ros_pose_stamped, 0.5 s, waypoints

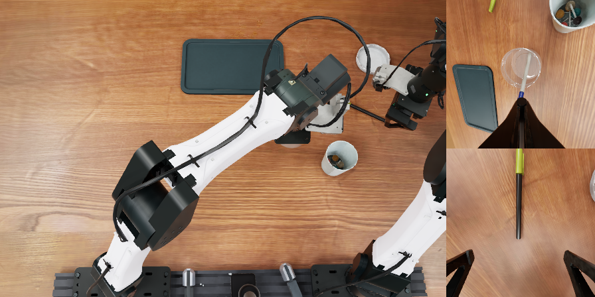R 379 -369 77, 4 9 -100, 88 -48 0, 93. L 317 -110 145, 28 -16 -95, -96 3 -29, 7. Camera 8 36 881, 32 0 -95, -1 -100 0
right_pose: {position: {x: 0.3789, y: -0.3695, z: 0.0773}, orientation: {x: -0.858, y: -0.511, z: -0.042, w: 0.028}}
right_gripper: {position: 0.0929}
left_pose: {position: {x: 0.3169, y: -0.1099, z: 0.1446}, orientation: {x: -0.680, y: 0.715, z: -0.155, w: 0.047}}
left_gripper: {position: 0.0070}

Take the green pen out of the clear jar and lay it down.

right_pose: {position: {x: 0.3790, y: -0.3695, z: 0.0776}, orientation: {x: -0.859, y: -0.510, z: -0.038, w: 0.031}}
right_gripper: {position: 0.0934}
left_pose: {position: {x: 0.2702, y: -0.0172, z: 0.0542}, orientation: {x: -0.516, y: 0.856, z: 0.018, w: 0.016}}
left_gripper: {position: 0.0000}
